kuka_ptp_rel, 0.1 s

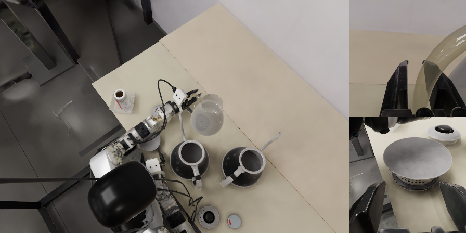R joints -29 -24 75 -22 27 18 -16, 141 132 31, 32 89 -32, 94 -34 0, 59. L joints -30 23 4 21 -25 0 -3, 439 212 100, 100 -2 -2, -2 -100 6, 14. Camera 102 -88 996, 21 29 -94, 81 -59 0

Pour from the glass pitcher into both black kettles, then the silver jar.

R: GRIP(60.4)
L: PTP_REL {A1 0.03, A2 -0.45, A3 0.98, A4 -1.08, A5 -2.22, A6 1.61, A7 0.02}
L: GRIP(0.0)
